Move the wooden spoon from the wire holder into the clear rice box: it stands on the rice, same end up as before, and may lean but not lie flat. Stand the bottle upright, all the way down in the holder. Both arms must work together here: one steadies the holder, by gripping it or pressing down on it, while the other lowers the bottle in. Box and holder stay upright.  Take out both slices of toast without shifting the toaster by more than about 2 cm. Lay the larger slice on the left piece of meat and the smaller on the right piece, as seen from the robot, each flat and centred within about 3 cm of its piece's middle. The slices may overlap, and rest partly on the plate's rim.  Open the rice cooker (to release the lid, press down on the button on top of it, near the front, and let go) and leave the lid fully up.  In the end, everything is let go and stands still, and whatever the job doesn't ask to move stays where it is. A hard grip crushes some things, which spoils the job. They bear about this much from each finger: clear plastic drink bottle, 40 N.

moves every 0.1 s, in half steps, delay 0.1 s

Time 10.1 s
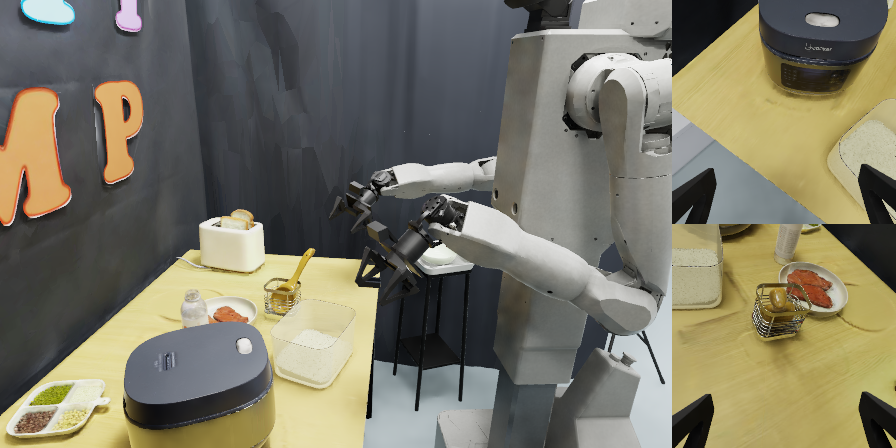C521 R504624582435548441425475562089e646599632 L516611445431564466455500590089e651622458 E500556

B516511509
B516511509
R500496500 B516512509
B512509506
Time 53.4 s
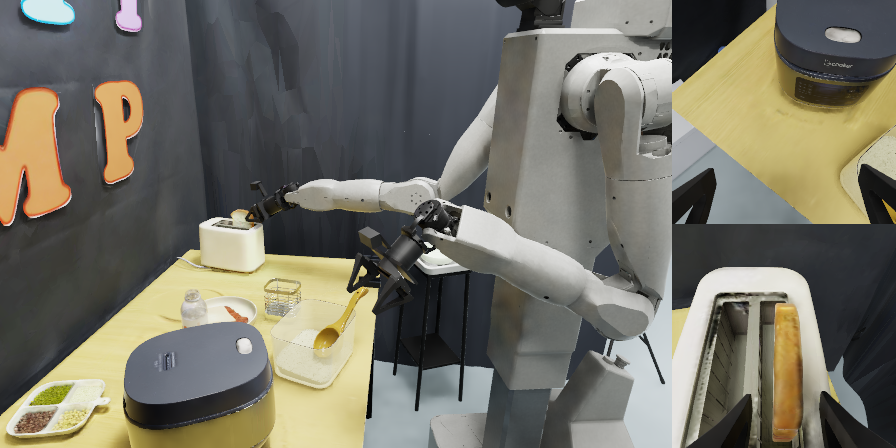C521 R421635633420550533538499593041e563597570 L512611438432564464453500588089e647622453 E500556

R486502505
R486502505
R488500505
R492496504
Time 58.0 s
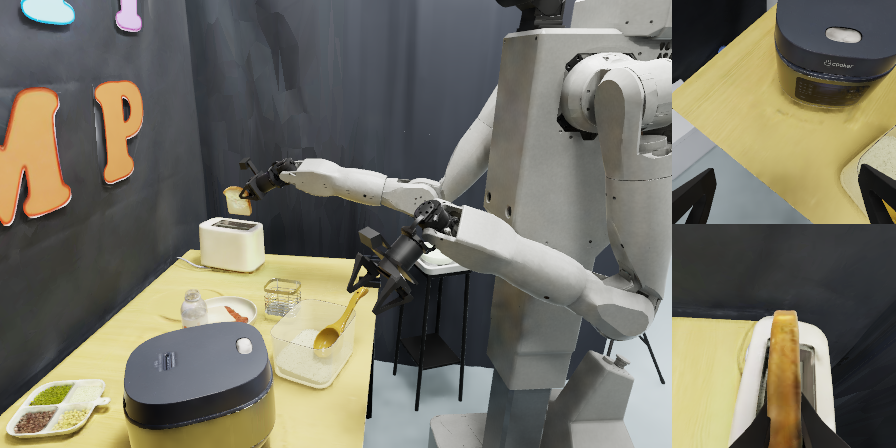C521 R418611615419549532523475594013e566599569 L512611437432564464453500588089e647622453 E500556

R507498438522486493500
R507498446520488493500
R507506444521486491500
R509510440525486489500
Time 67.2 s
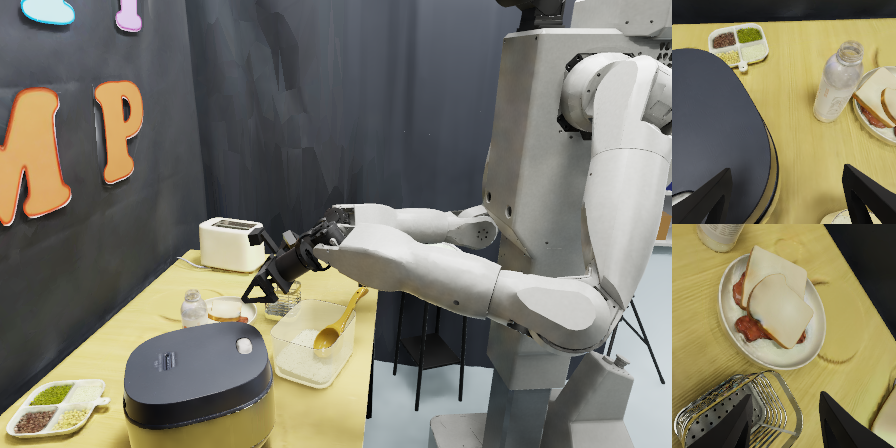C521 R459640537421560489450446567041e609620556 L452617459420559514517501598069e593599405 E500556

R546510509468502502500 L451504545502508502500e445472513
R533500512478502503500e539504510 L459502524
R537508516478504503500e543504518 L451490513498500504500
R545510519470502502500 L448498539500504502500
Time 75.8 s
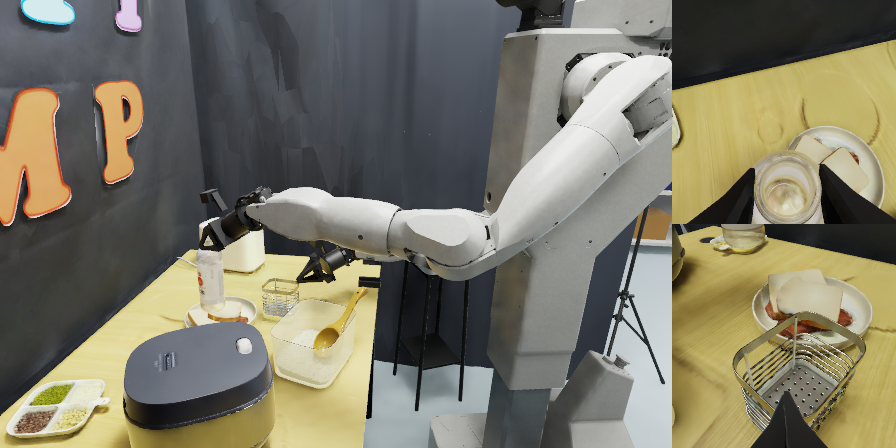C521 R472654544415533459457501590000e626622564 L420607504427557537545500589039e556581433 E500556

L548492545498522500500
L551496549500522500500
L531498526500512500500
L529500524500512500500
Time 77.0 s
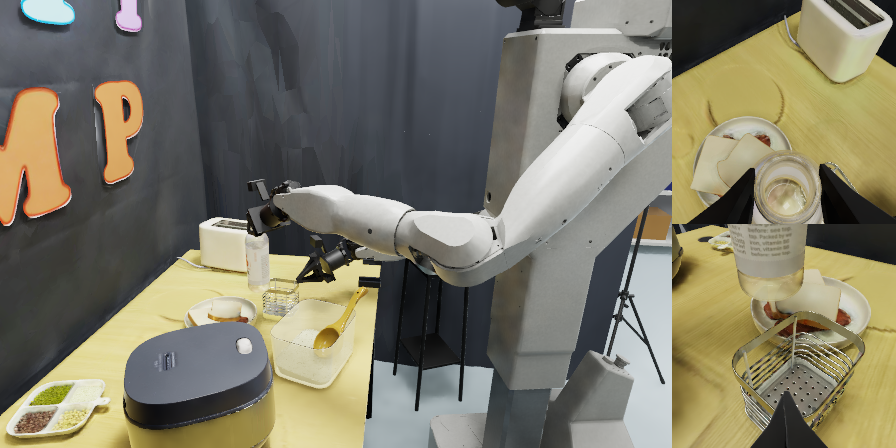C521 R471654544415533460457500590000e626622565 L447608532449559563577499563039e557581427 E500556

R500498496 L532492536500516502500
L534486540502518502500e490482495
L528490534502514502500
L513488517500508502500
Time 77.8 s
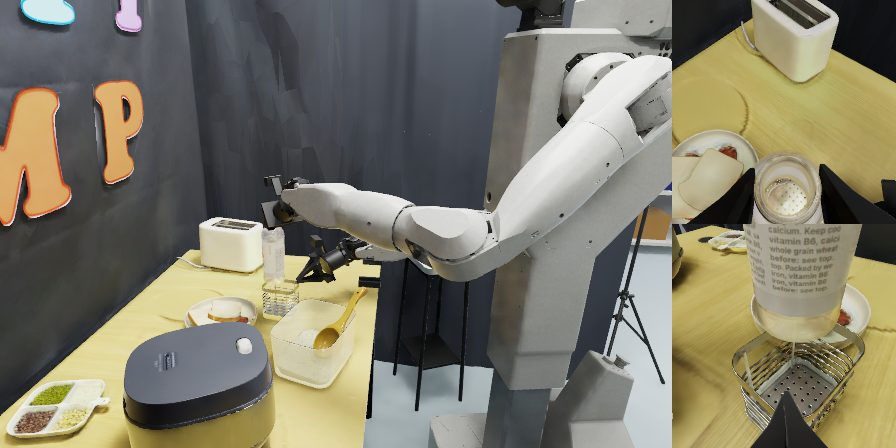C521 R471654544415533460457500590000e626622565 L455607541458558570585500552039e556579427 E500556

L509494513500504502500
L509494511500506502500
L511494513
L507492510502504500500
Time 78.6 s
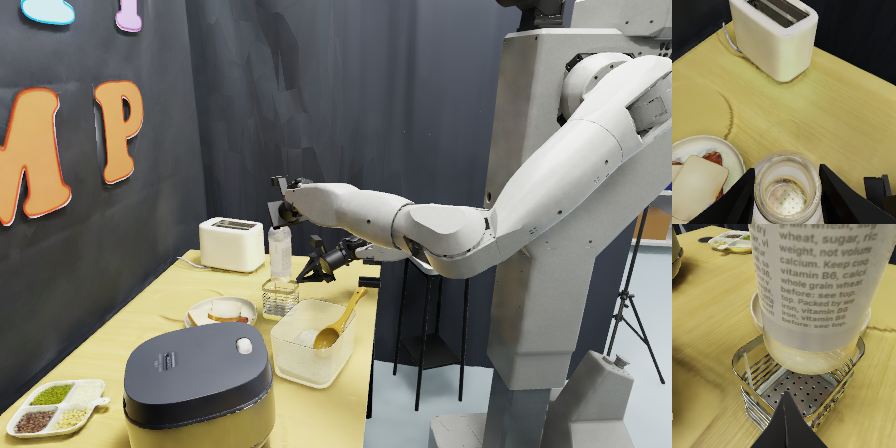C521 R471654544415533460457500590000e626622565 L460608545462558572588500547039e555578427 E500556

L496492498
L496492498
L498494498
L498494500
L498494500
L500494500
L500496500
L500496500
L500496500
L500496500
L500496500
L500496500
L500496500
L500496500
R500500500 L500504494
R500502500 L499512488
L501526490
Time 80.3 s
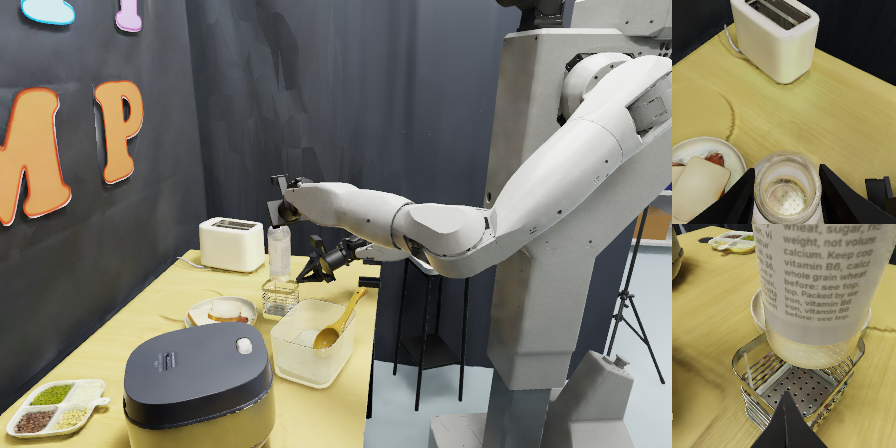C521 R471654544415533459457500590000e626622565 L459608545461557572588500547039e555578427 E500556

L500538492
L500546496
L504554498
L506562500
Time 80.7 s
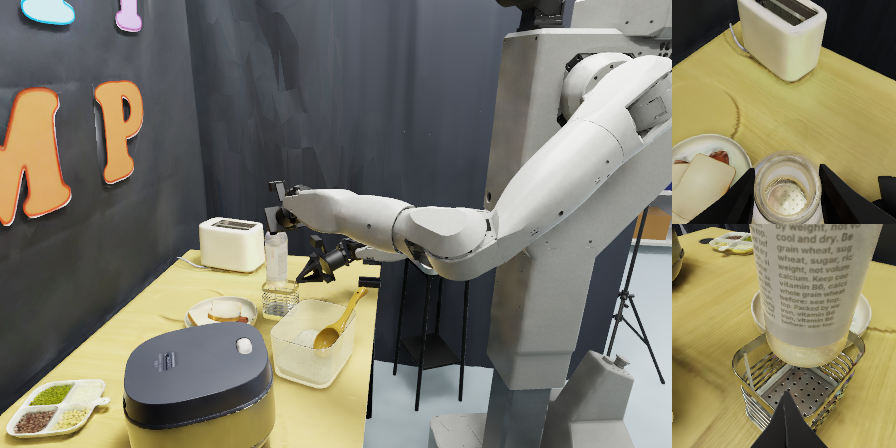C521 R471654544415532459457500590000e626622565 L457614542460557572588501548039e556580427 E500556

L506566504
L506548502
L508542502
L504540502
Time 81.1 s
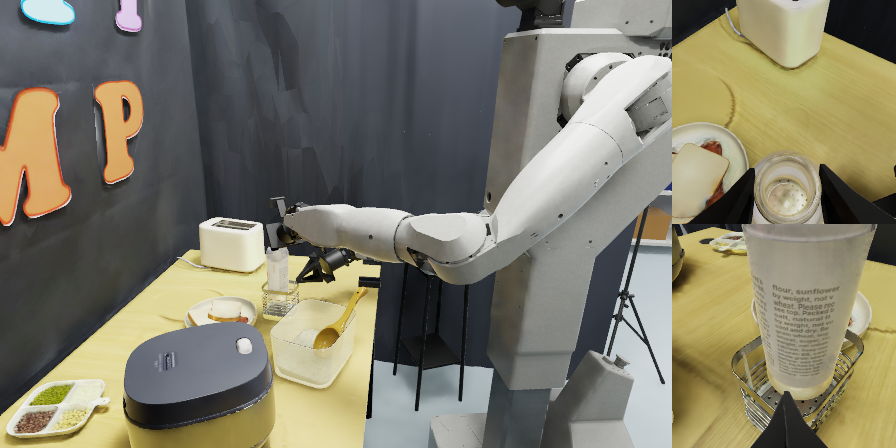C521 R471654544415532459457500590000e626622565 L458623542460557572588500548039e558582429 E500556

L504540504
L506532504
L508528504
L506524502
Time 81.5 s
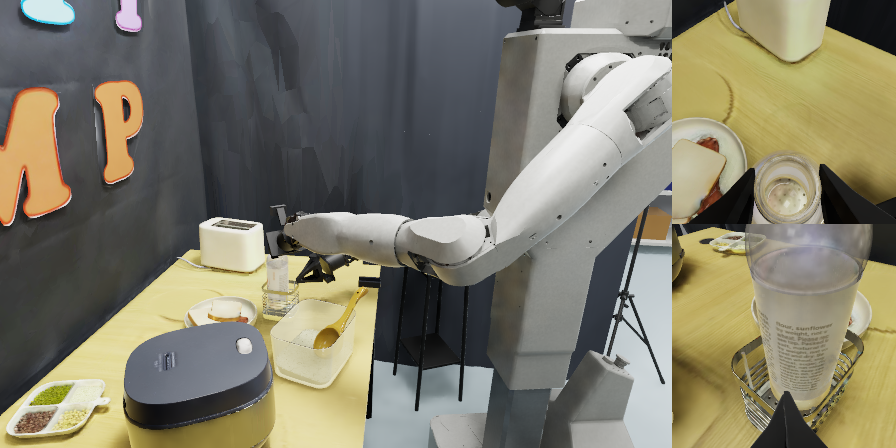C521 R471654544415532459457500590000e626622565 L457629542460557572588500548039e559584430 E500556

L504520502e509510513
L506520504e509510513
L508524504
L506520502
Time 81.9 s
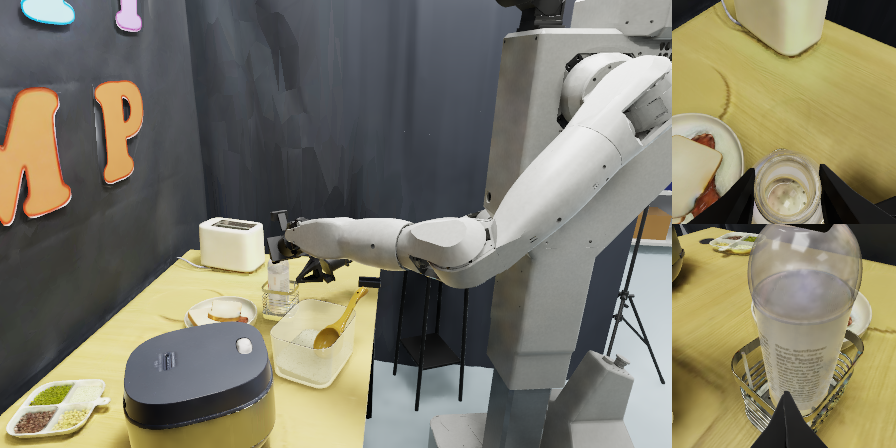C521 R471654544415532459457500590000e626622565 L458633543460557572588501548039e560585432 E500556

L502514502
L504508502
L506506504
L506504502
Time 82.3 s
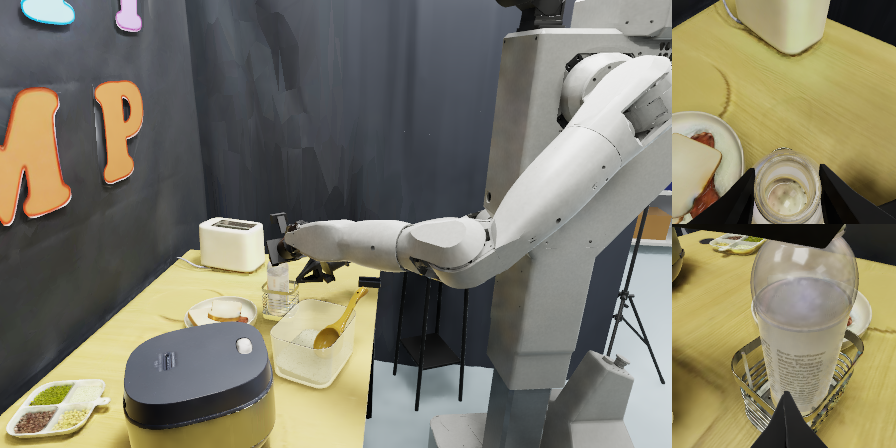C521 R471654544415532459457500590000e626622565 L457634542460557572588500548039e560586432 E500556

L504504502
L504504502
L504504502
L504504502
L504504502
L504502504
L504500502
hold
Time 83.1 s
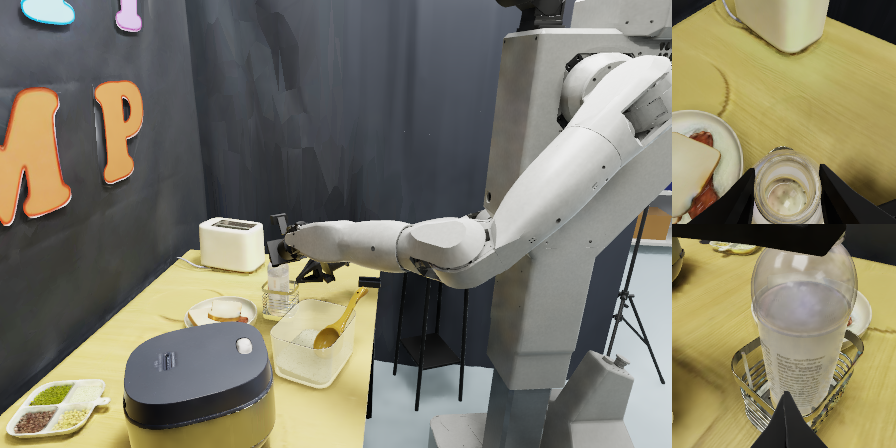C521 R471654544415532459457500590000e626622565 L458635543460557572588501548039e560586433 E500556

hold
hold
R502498500502500500490 L502498498498500500531
R502494500 L502498498498500500531
R502492502 L502498496500500500520
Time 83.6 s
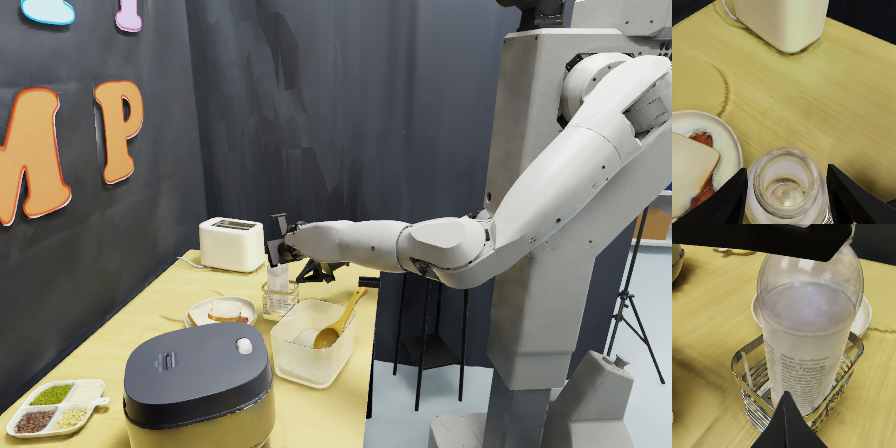C521 R471654544415532459457500590000e626622565 L458635543460557572588501548066e560586432 E500556

R502490502 L502496496
R500486502 L513478475
R500484500 L523462453
R498482500 L515474453
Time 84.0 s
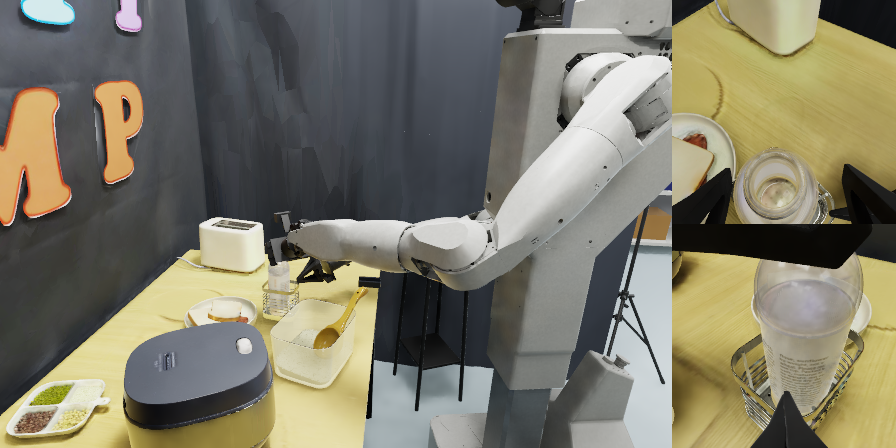C521 R472654544415534460457501590000e626622566 L461632543462557573589500546068e561586430 E500556

R498482500 L505476442
R498478500 L513470437
R498478500 L519466447500498498500
R496476500 L506478432498488498500
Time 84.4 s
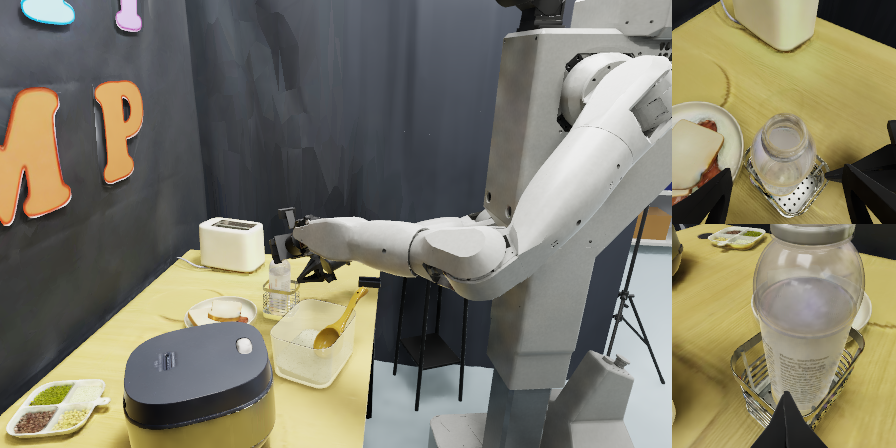C521 R472654544415535460457501590000e627622566 L465626532461557573588500547068e565585418 E500556

R496472500 L500486424496480498500
R496470500 L506490418496478498500e547516454
R500468502 L506494418496480496500e546516458
R502464502500498506500 L506500418498480496500
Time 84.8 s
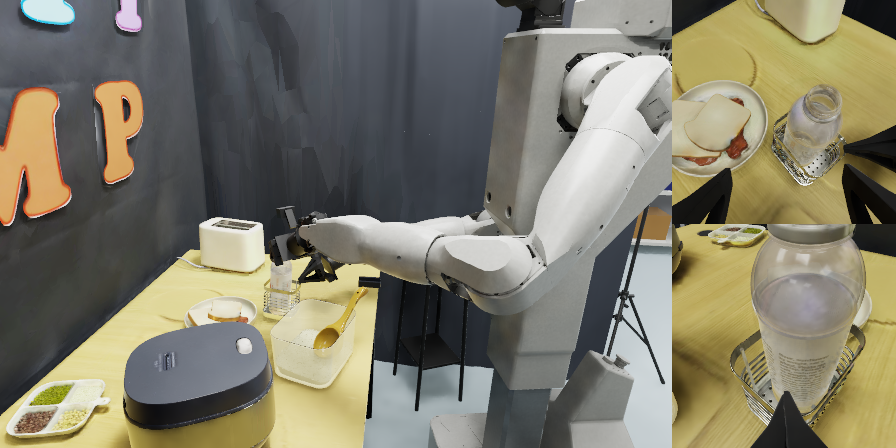C521 R473654544416536460458501591000e627622566 L464622519453558566582500558068e570586410 E500556

R504462504500498506500 L506500418496480496500
R504458506500498508500 L506498420496480496500
R504454504497498510500 L501492418498478498500
R504452502497498510500 L501490418498478498500
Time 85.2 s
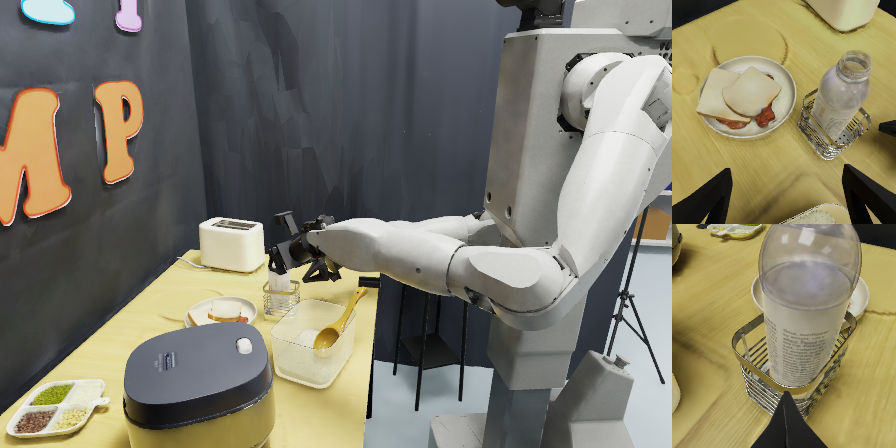C521 R477654546416538460458501591000e631622567 L464621503444560557571500570068e579588402 E500556

R504452502497500510500 L502494418496480498500
R504452502497498510500 L504496420496480496500
R504454502497498510500 L502494420496480496500
R504454502498498508500 L502492420498480498500
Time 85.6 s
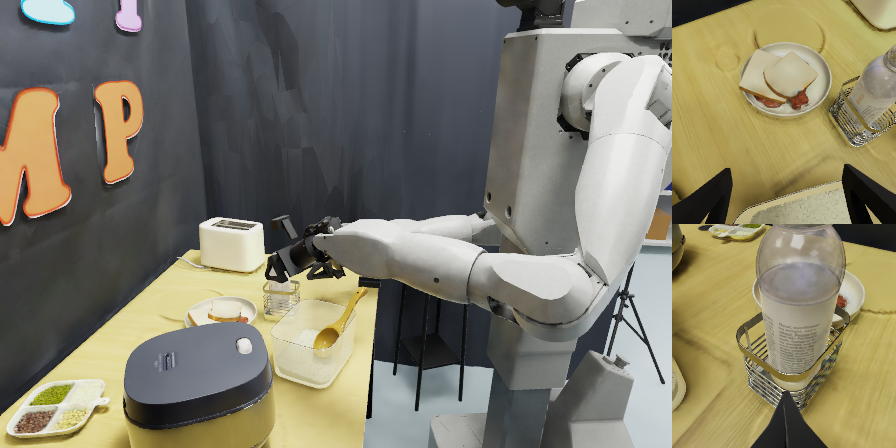C521 R480653548416537460458501591000e634622568 L464620487437562547560500580068e585589396 E500556

R506454502498500508500 L504492420498480498500
R506454500499498510500 L504496420498478496500
R510458497500500506500 L504496420498478496500
R512462497502500502500 L504494422498480496500e522480465
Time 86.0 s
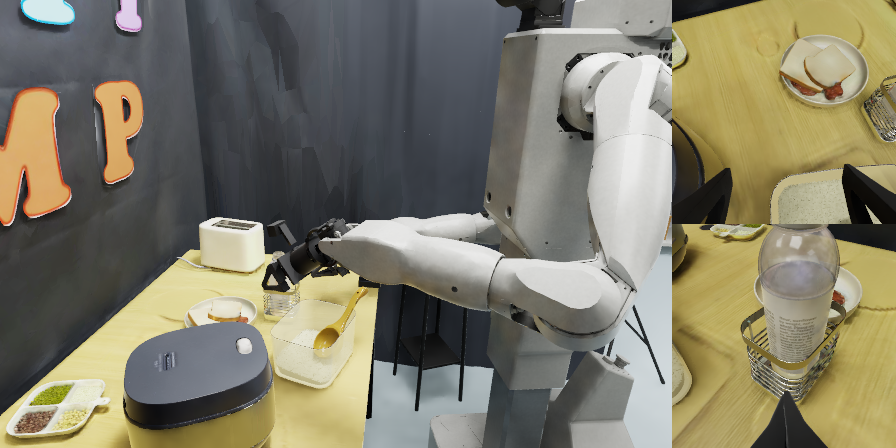C521 R483652549416538461458501591000e637622569 L464618474432563538549500587068e590588392 E500556

R514460495502500500500 L506494422498482496500e520474461
R512460495502500500500 L501488416496480498500
R514462495502500502500 L497482418496478498500
R514464493502500502500 L500486422498480498500
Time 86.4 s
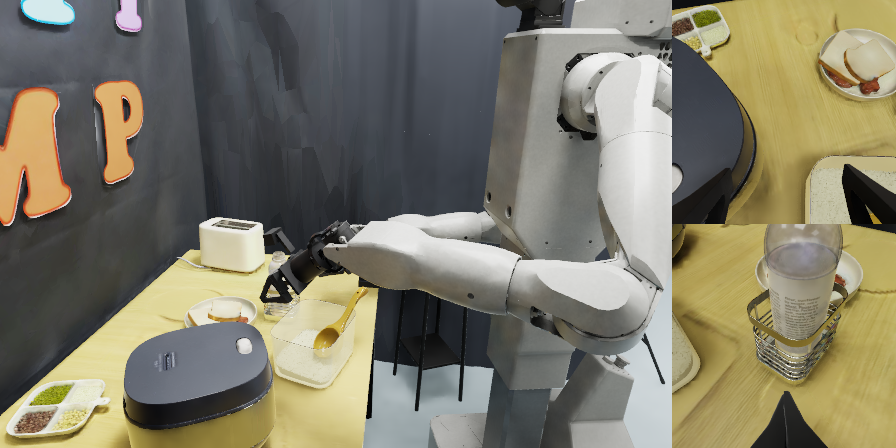C521 R488652550418544463459501591000e641621569 L464617458429564527536500593068e595586386 E500556

R512464493502500502500 L506494426498482496500
R506464492502500502500 L506496428498482496500e516476471
R502462492 L505496440498484496500e510472470
R498460492500500506500 L499486448498488500500
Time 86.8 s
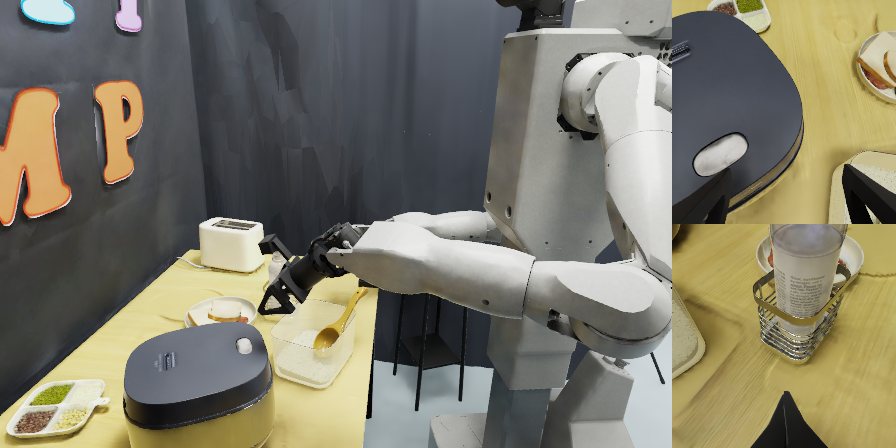C521 R493652550420550465461501592000e645621569 L465617443428567517522499598068e598584382 E500556

R494462492500500506500 L496484468498492502500
R492462492500498506500 L497488476500494500500
R493460490500498508500 L499488476500494500500e501478484
R493460490498498508500 L499490474500494500500e499474480
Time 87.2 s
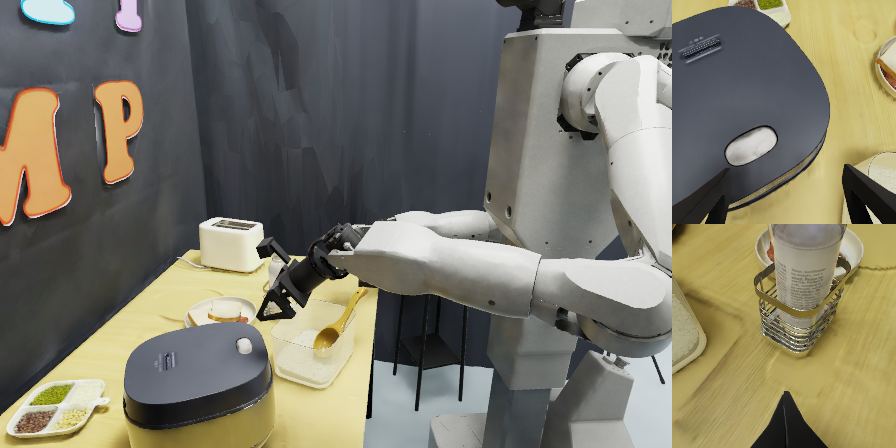C521 R494652550421552467461501592000e646621569 L464615439427567513517499599068e599582379 E500556

R492464492498498508500 L498488470498494500500
R490464491498498508500 L495484476
R490462491498498508500 L495488480498494500500
R490460491500498508500 L497488478498494500500
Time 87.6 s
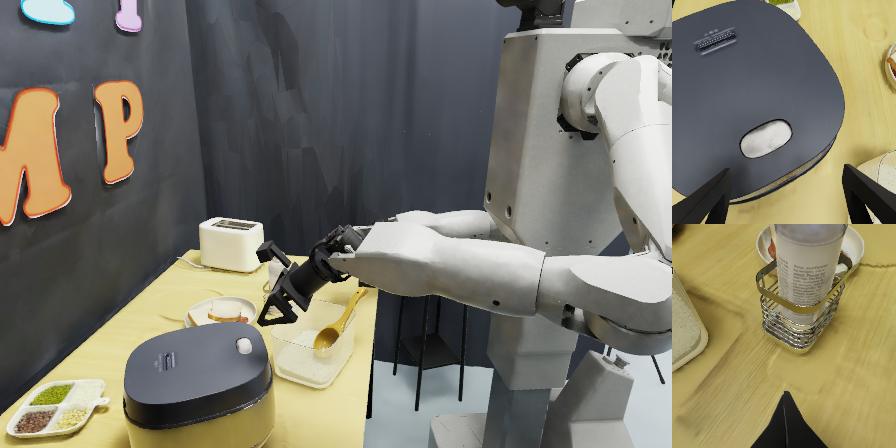C521 R495653550422553467462501592000e646621569 L465616435427568511515500599068e600580377 E500556

R488460491500498508500 L497488482e497478486
R488462491497498510500 L499492488e497478486
R486462493497498510500 L497488488
R486462493497498510500 L496488494
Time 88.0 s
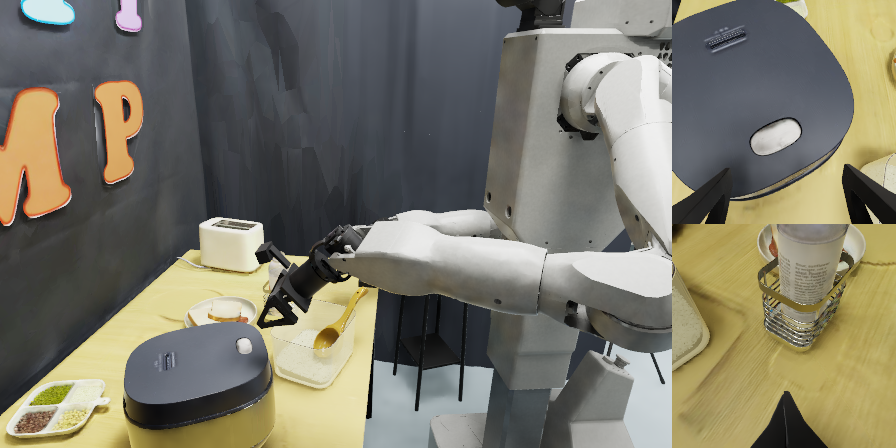C521 R496653550422553467461501592000e647621569 L465615433428568509513500599068e599578376 E500556

R486462491497498510500 L496490496
R486462491497498510500 L496492496
R486462491497498510500 L498492496
R486462493497498510500 L498492496
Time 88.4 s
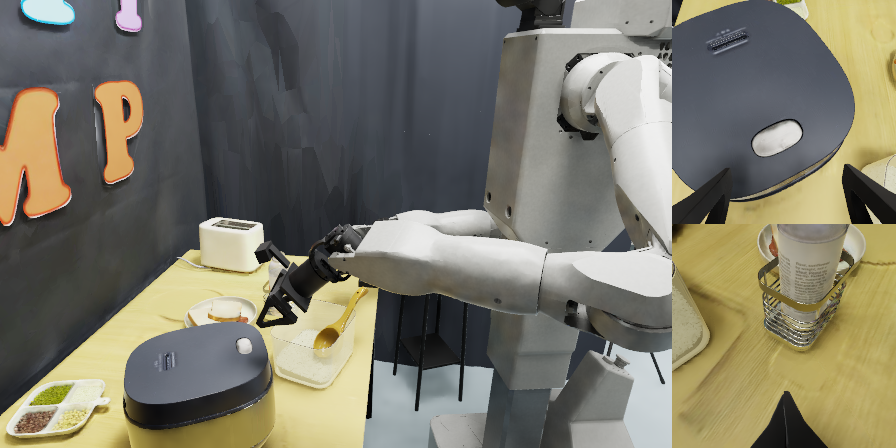C521 R495652550422552467461500592000e647621569 L465615433427568509513500599068e599578376 E500556

R490470495500500506500 L498492496
R492480496 L498494496
R494484496 L498494496
R494484498 L498494496
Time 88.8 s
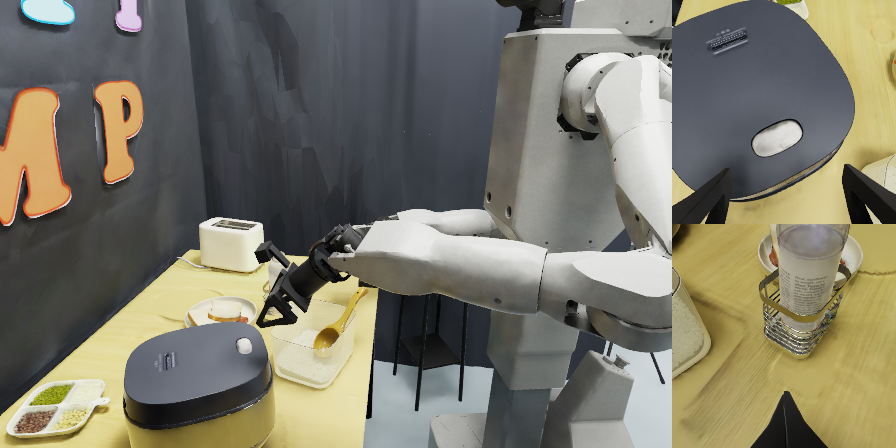C521 R495650550421551467461500592000e647621569 L465615433427568509513500599068e599578376 E500556

R494484498 L498494498
R494484496 L500494498
R494486496 L500494500
R496488498 L500496498
R498492498 L500496498
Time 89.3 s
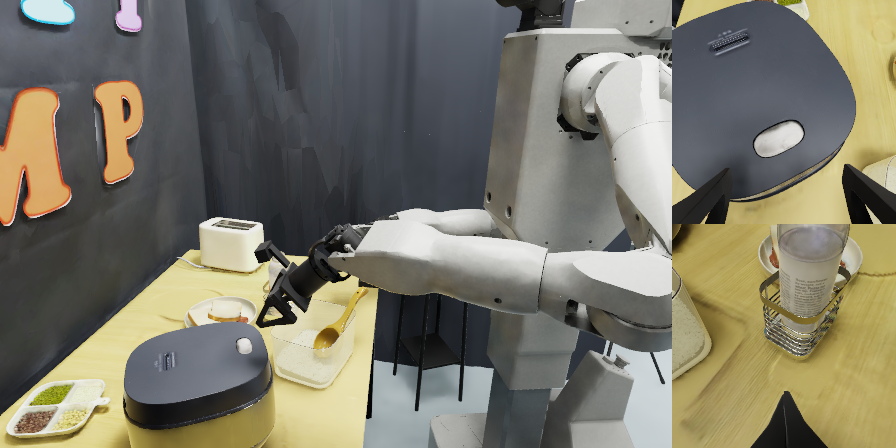C521 R495650549421551467461500592000e647621569 L465615433427568509513500599068e599578376 E500556

R498492498 L500496498
R498492498 L498496500
R498492500
R498492498
R498494500 L500496502
R498494500 L500496502
R498496500
R498496500
R498494500
R498494500
R498494500
R498494500
R498496500
R498496500
R498496498
R500496500 L488504499500498500460
R500496500 L478512499500498500460
R500496500 L472518500500500500460
R500496500 L470516506502500502466
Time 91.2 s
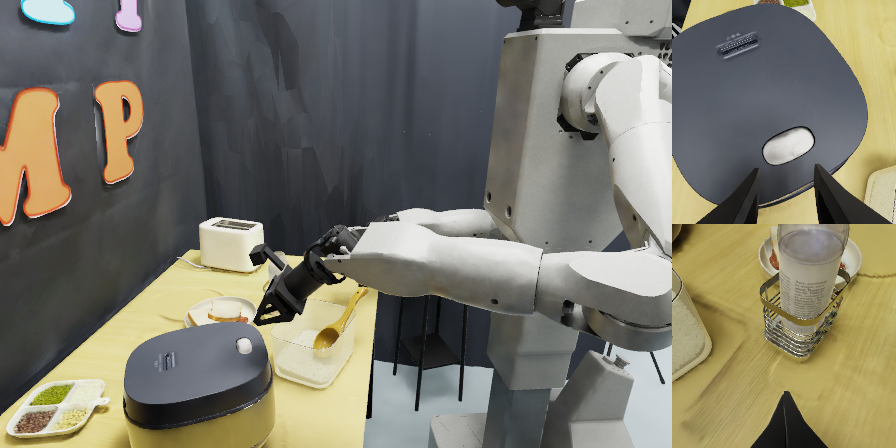C521 R495649549421551467461500592000e647621569 L461616431427568507511501599017e597578377 E500556

R500496498 L472520506502500500482
L472520506e475496513
L472518504e475492511
L470514500
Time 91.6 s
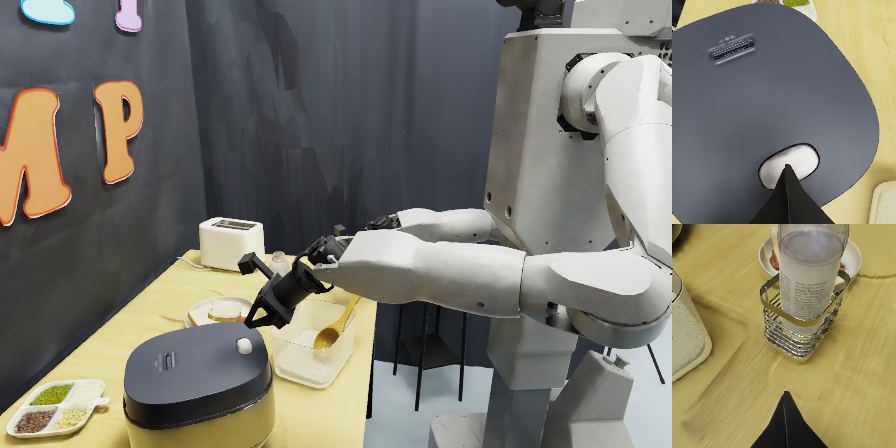C521 R495649549421551467461500592000e647621569 L456622432427568508512501599000e594579380 E500556

L478524501
L486536503
L498542506
L502538508
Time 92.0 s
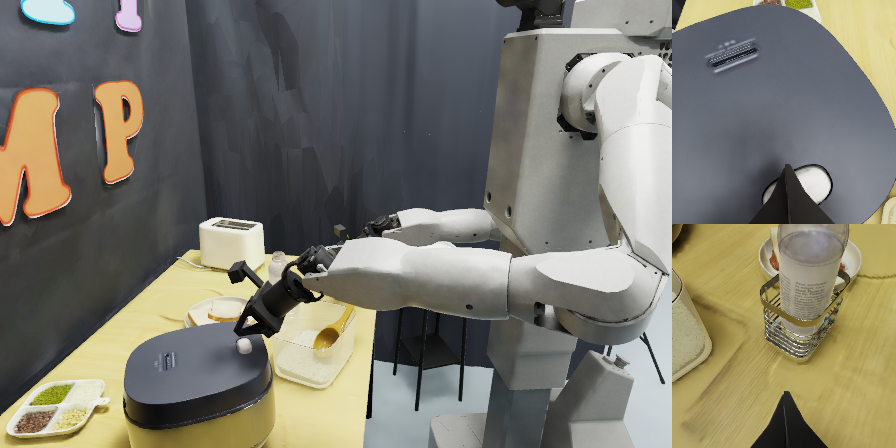C521 R495649549420551467461500592000e647621569 L452625431426567508511500599000e591579382 E500556

L502532504
L502530502
L504526504
L506522506
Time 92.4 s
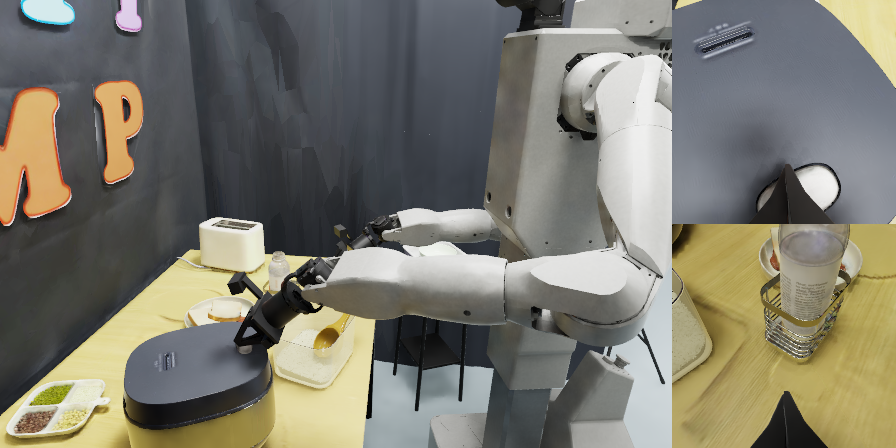C521 R495649549420551467461500592000e647621569 L451631431426567508511500599000e591581383 E500556

L504512506
L506512506
L508488506
L510464507
L518444509
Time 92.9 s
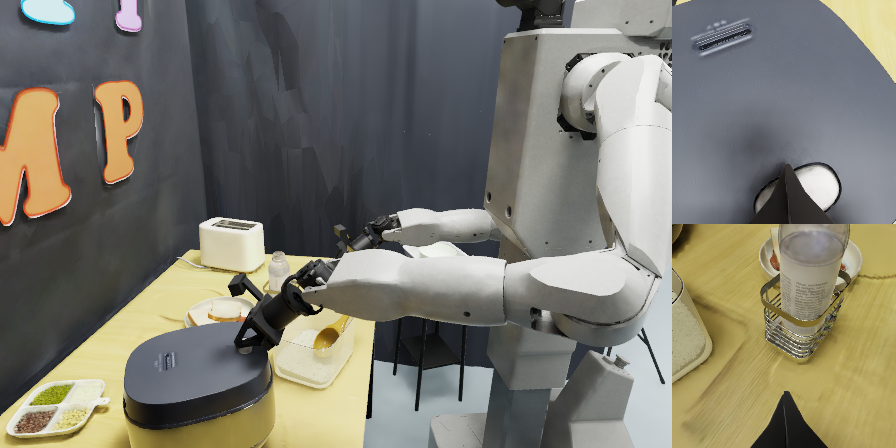C521 R495649549420551467461500592000e647621569 L453630433427567509512500599000e591581383 E500556

L522428505
L542444506500500506500
L561466515499500510500
L575488522499502510500
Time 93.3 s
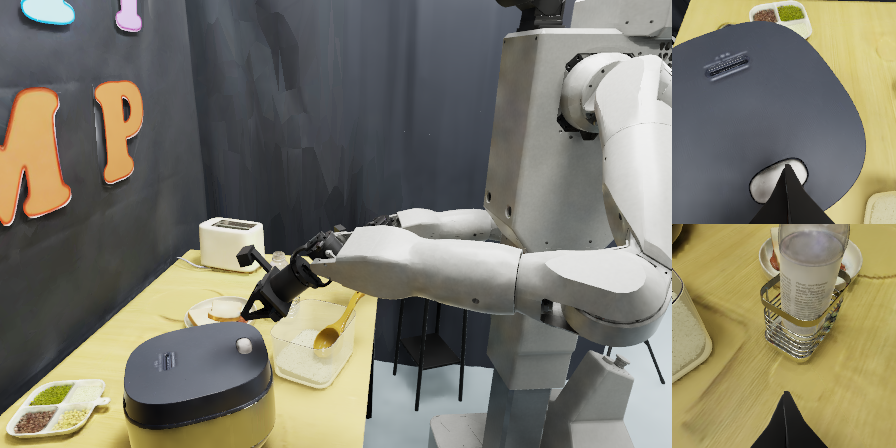C521 R495649549420551467461500592000e647621569 L458614434422562508510500599000e595579379 E500556

L557508517e545508486
L551498513502500504500e545508488
L553488513502498508500
L561488527502502508500
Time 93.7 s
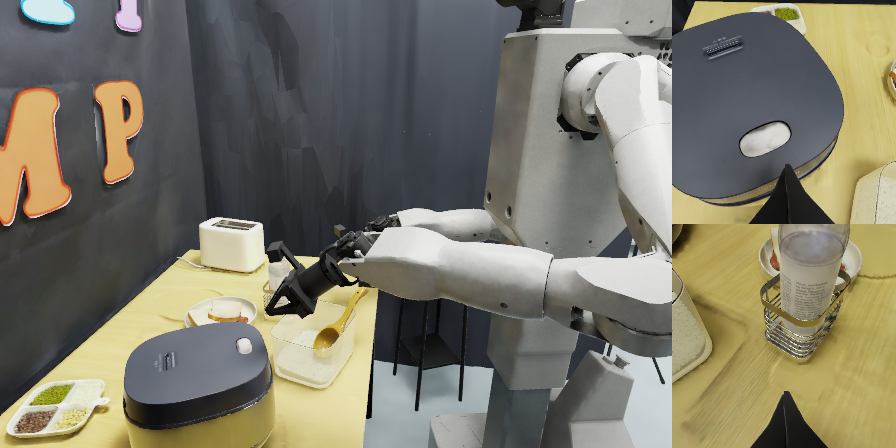C521 R495649549420551467461500592000e647621569 L468615438420560509511500599000e603580376 E500556

L553496515500502504500
L532498504
L524496501500500504500
L522492505
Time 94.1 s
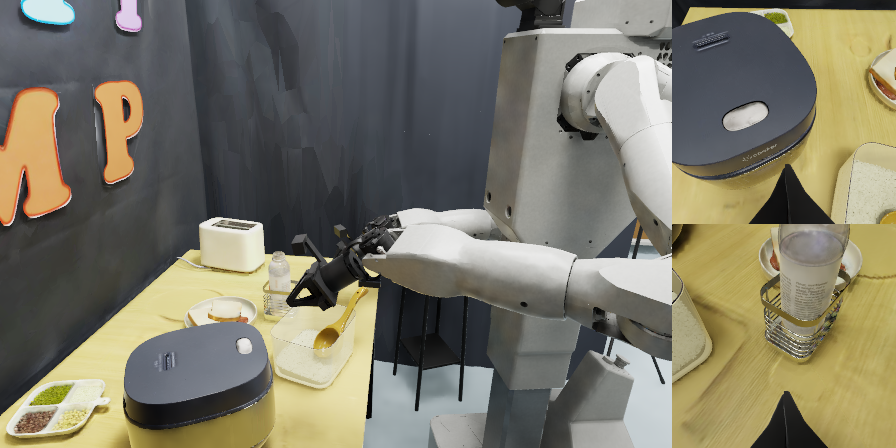C521 R495649549420551467461500592000e647621569 L476613441418557510512500599000e609579373 E500556

L524494507500500504500
L522498505
L518498503
L516496503500500502500
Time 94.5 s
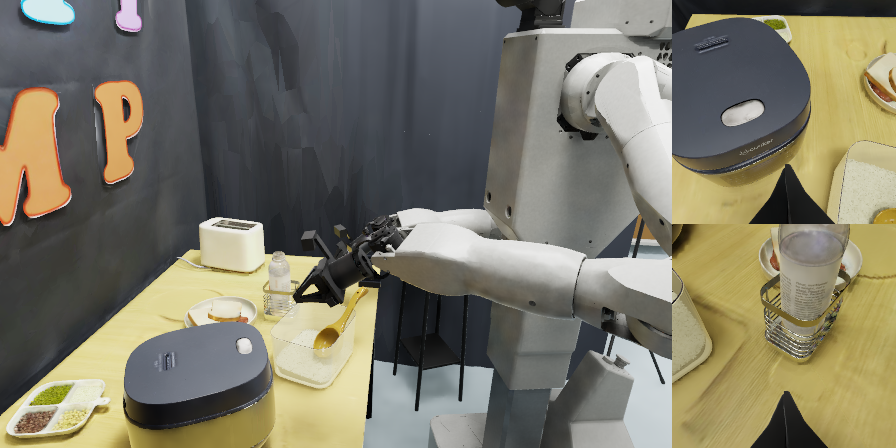C521 R495649549420551467461500592000e647621569 L480612443417555510512500599000e612578371 E500556

L516496503
L518496503
L512498501
L506498498e510504503
